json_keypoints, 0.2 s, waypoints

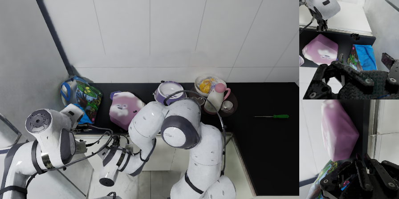R 432 118 437, 89 -15 -43, -43 8 -90, 15. L 347 274 700, 47 0 -88, -1 100 0, 88. Camera -137 21 1389, 66 -12 -74, -18 -98 0
{"right": {"points": [325.6, 135.5, 488.5, 439.7, 116.5, 452.2, 425.0, 119.1, 421.0]}, "left": {"points": [290.1, 273.8, 806.1, 346.2, 328.1, 700.2, 346.9, 220.4, 700.1]}}

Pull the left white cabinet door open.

{"right": {"points": [326.3, 139.7, 442.4, 444.2, 124.1, 418.4, 432.4, 125.8, 385.2]}}
